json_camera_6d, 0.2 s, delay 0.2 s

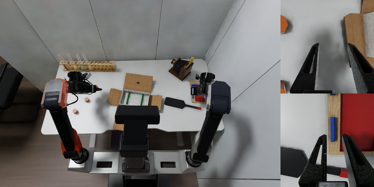R 374 -7 1041, 4 6 100, 100 6 -4, 19. L -282 -28 1048, 56 -1 83, 83 4 -56, 39. Camera 986, -1 -48 -88
{"right": {"position": [0.374, -0.007, 1.041], "rotation": [0.062, -0.996, 0.056, 0.997, 0.060, -0.040], "gripper": 0.019}, "left": {"position": [-0.282, -0.028, 1.048], "rotation": [0.026, -0.999, -0.030, 0.827, 0.038, -0.561], "gripper": 0.039}}

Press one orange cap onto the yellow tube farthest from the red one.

{"right": {"position": [0.374, -0.007, 1.041], "rotation": [0.062, -0.997, 0.056, 0.997, 0.060, -0.040], "gripper": 0.020}, "left": {"position": [-0.337, -0.031, 1.085], "rotation": [0.259, -0.858, -0.443, 0.750, 0.468, -0.468], "gripper": 0.046}}
